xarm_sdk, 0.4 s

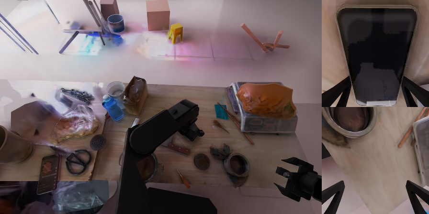R 480 -331 130, 37 10 -92, 90 -28 33, 99. L 663 75 17, 5 1 -100, -82 57 -3, 77. Base. Camera 379 166 745, 47 7 -88, 16 -99 1
right.set_servo_cartesian([479.9, -330.9, 129.7, 160.5, -11.2, 76.9])
right.set_gripper_position(843)
left.set_servo_cartesian([662.6, 74.8, 17.3, -178.3, 2.2, -124.6])
left.set_gripper_position(658)
base.move(0.0, 0.0, 0.0)

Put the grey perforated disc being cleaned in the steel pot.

right.set_servo_cartesian([480.0, -331.0, 129.4, 160.6, -11.2, 76.9])
right.set_gripper_position(842)
left.set_servo_cartesian([644.2, 92.9, 52.7, -179.7, 1.2, -120.5])
left.set_gripper_position(506)
base.move(0.0, 0.0, -0.1)
